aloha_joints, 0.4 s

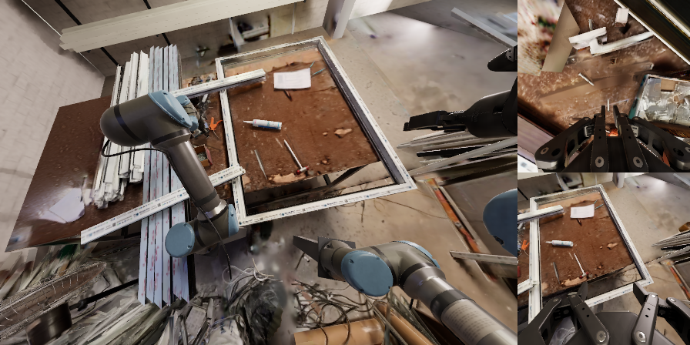R joints -72 -55 -110 -78 82 14, 379 -368 568, 48 0 -87, 2 -100 1, 87. L joints -59 -139 -88 -43 88 -118, 664 541 33, 1 0 -100, 52 85 0, 19. Camera 84 -5 904, 35 12 -93, 14 -99 -8
[-1.037, -2.433, -1.533, -0.747, 1.539, -2.059, 0.22, -1.265, -0.960, -1.923, -1.368, 1.440, 0.245, 1.00]

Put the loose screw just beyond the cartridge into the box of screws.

[-1.035, -2.443, -1.534, -0.738, 1.538, -2.058, 0.21, -1.265, -0.960, -1.923, -1.368, 1.440, 0.245, 1.00]
